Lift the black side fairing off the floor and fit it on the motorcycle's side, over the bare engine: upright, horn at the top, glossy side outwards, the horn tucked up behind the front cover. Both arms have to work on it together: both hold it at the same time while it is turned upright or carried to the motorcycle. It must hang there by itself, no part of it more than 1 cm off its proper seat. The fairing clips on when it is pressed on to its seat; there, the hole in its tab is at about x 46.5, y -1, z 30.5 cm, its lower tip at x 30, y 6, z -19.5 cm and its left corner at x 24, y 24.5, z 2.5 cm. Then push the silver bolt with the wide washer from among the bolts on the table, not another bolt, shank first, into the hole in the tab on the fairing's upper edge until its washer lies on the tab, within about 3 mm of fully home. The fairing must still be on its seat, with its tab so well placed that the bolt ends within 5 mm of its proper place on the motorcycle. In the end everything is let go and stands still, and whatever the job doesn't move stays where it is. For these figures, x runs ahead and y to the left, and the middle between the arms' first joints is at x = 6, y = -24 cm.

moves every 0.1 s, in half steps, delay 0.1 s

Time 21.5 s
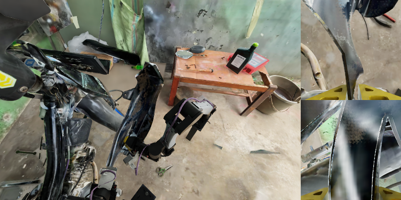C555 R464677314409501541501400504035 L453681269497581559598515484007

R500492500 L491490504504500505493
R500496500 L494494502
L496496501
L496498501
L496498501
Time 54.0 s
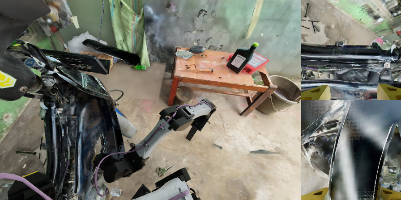C555 R433682290412538528464408513035 L430591256429545553503426567039

R498518497498500504490
R498516497
R499514498
R501512502500498500490
R501510502
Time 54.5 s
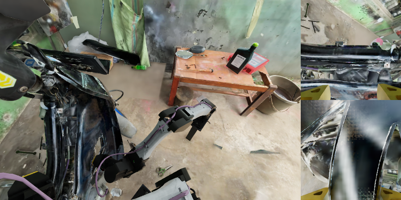C555 R432683290411535527467407513035 L430591256429545553503426567039

R501508502500498500490
R501508502
R501506502501496502490
R500506503
R499504506
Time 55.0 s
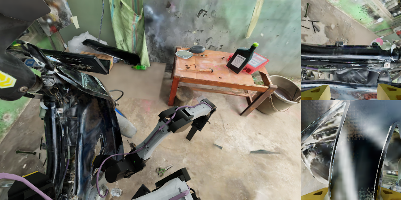C555 R432683288409534525469406514035 L430591256429545553503426567039

R496504518504502499490
R495508529508504497490
R496514531508504494490
R497516530507504492490
R498514527507504492490
